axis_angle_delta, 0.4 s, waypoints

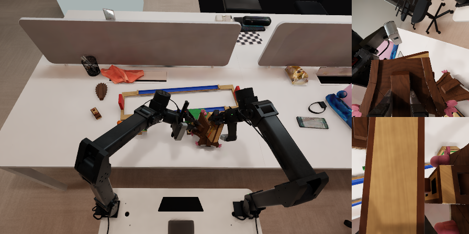R 330 -136 226, 31 56 -77, -32 82 47, 31. L 292 -60 239, -17 -95 -28, -43 32 -85, 22. Camera -93 41 915, 53 -2 -85, 0 -100 2

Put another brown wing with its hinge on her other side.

right position: 0.0 0.0 0.0; rotation: -0.45 0.89 -0.11 0.1; gripper: 0.0
left position: 0.2 -0.4 -0.2; rotation: 0.76 0.46 0.46 0.7; gripper: 0.0
